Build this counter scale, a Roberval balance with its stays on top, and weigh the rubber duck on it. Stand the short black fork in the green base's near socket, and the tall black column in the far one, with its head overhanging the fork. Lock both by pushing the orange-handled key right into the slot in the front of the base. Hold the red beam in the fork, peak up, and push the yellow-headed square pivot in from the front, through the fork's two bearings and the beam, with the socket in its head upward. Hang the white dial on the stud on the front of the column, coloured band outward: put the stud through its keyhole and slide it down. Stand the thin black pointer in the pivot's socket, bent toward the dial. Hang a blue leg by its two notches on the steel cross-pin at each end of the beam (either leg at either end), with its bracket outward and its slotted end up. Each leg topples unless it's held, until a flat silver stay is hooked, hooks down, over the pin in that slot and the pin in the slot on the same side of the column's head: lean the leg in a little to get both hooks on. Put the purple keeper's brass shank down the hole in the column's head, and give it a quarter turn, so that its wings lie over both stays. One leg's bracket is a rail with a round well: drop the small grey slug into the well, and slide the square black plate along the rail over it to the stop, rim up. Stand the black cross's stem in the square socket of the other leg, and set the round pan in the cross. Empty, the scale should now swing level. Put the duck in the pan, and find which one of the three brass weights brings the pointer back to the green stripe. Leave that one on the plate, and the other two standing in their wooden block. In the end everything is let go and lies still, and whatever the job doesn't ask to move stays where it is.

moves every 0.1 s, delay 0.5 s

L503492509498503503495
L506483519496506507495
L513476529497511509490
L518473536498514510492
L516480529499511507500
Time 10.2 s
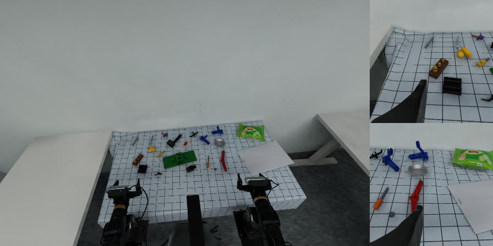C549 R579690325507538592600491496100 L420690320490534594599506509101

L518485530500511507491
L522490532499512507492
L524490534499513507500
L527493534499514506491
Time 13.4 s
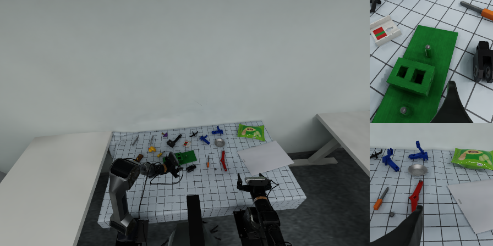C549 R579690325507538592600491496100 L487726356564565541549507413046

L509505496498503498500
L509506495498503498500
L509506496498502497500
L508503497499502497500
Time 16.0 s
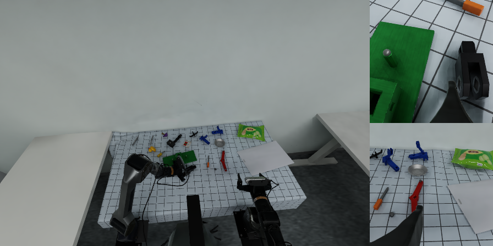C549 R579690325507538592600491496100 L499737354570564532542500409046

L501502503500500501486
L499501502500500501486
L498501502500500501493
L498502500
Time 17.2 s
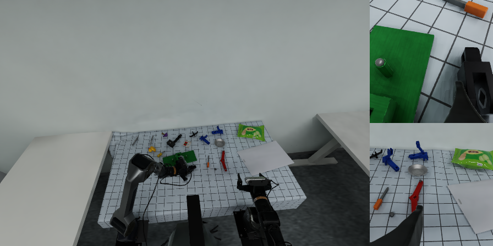C549 R579690325507538592600491496100 L502739355570564532541500409029

L498501500500500501474
L499501500500500501474
L499501500500500501474
hold
hold
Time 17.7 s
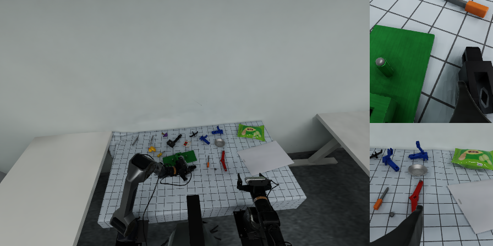C549 R579690325507538592600491496100 L502739356570564532542500409027

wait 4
R494493504497496500500 L498491502500498500490
R488485509493493499500 L497481504499497500490
R482477516490489498500 L494474509499492498490
R478472522489488498500 L494467514499489496490
R475475527489487498500 L492465518500486494490
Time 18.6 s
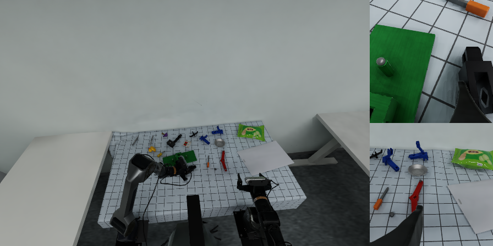C549 R579690325507539592600491496100 L502739356569564533542501409027

R473478531489487498500 L488465521500483493490
R478484527491489498500 L490470519500485493490
R477488528492489498500 L489473518499485493490
R474492531491488498500 L488473518499484493490
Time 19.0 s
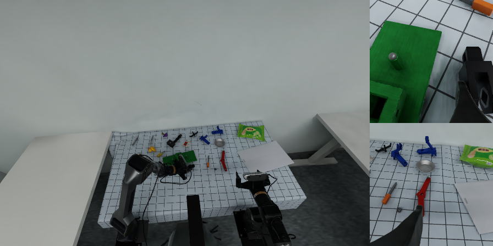C549 R574685329499548588599490507100 L499735357565567536547501412027

R474493532491488498500 L488473517499484493490
R472496533492488498500 L487474517498484492490
R471500533492489498500 L487476516498484492490
R471504532492489498500 L487477516498484492490
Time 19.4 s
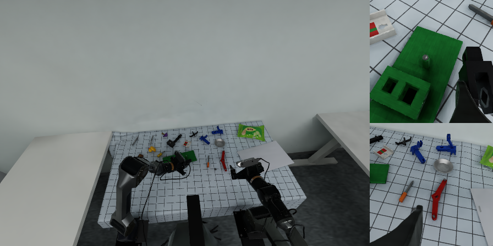C549 R566679337489559580597490521100 L494728362559566545561499421027

R470507532492490498500 L487477515498484492490
R469510531492490498500 L487477514498484491490
R469513530492490498500 L487478514498484491490
R470516528493490498500 L487480513498484491490
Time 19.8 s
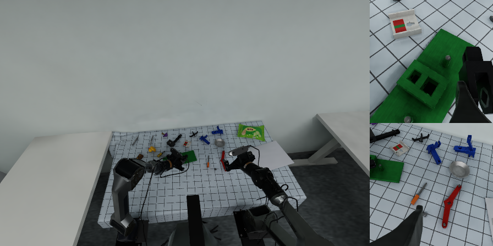C549 R556678347481567571593490535100 L488723366553567553574495433027

R469519526493490498500 L487481512498484491490
R469520524493490499500 L487481512498484491490
R469522523493491499500 L488482511497485491490
R470524522493491499500 L488483511497485490490
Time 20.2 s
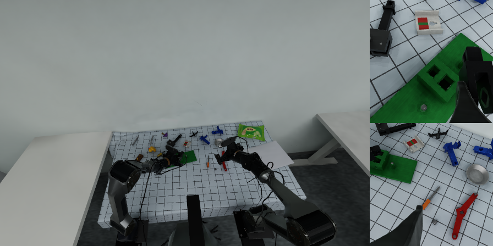C549 R546682358475575562589492546100 L483719369546567558584489447027

R470526520493491498500 L489483511498485490490
R470528517494491498500 L490482512498485490490
R470529515494491498500 L491482511498485490490
R471530514494492499500 L491482511498485490490
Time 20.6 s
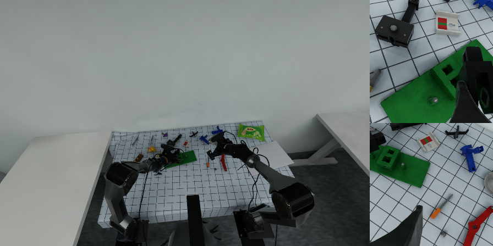C549 R536689366471580553583494555100 L477717371538569561591482463027

R471531513494492499500 L492482512499485490490
R471532512494492499500 L493482513499485489490
R472533510494492499500 L494482513499486489490
R481521506496495499500 L493483512498484488490
